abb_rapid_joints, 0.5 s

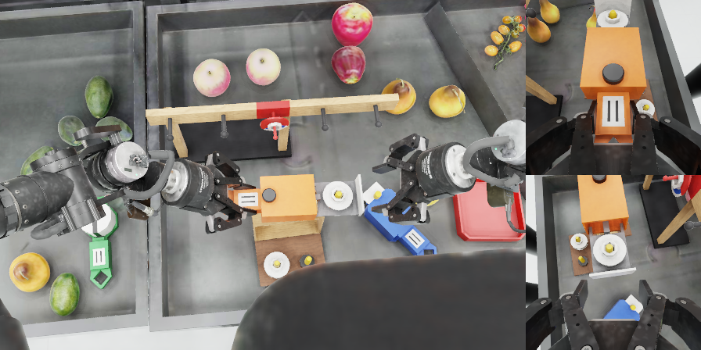R joints 75 -39 -19 82 57 -7 -32, 351 -150 249, 7 52 -85, 99 -10 1, 66. L joints -69 24 19 -70 -60 -3 31, 346 69 211, 2 -67 -75, -100 -3 0, 39. Camera 101 48 1053, 33 0 -94, -1 -100 0
T_ROB_R: MoveAbsJ [74.9,-39.4,-19.2,82.0,56.8,-7.4,-32.2], vmax, fine, tool0;
T_ROB_R: g_MoveTo 65.9;
T_ROB_L: MoveAbsJ [-69.2,24.3,18.8,-69.8,-60.2,-3.3,31.4], vmax, fine, tool0;
T_ROB_L: g_MoveTo 39.1;

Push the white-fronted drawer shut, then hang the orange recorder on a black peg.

T_ROB_R: MoveAbsJ [76.4,-38.8,-23.3,79.1,58.4,-4.4,-33.6], vmax, fine, tool0;
T_ROB_R: g_MoveTo 66.3;
T_ROB_L: g_MoveTo 0.0;
